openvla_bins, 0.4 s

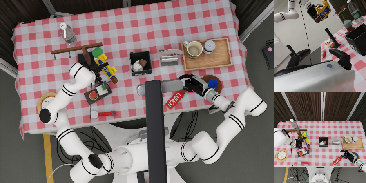R 210 -40 1679, -99 5 -12, -12 -68 73, 44, tips 2 67 130, 4 132 137, -8 89 82, -26 88 79, -46 93 78. L -152 -113 1590, 69 -54 47, -39 27 88, 62, tips -3 55 133, -3 135 141, 9 85 83, 27 86 78, 45 93 75. Camera 1814, 0 -17 -99

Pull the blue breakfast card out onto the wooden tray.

81 144 141 73 69 154 107 128 128 128 128 128 128 128 128 128 128 128 128 128 128 128 198 140 149 121 126 212 42 128 128 128 128 128 128 128 128 128 128 128 128 128 128 128
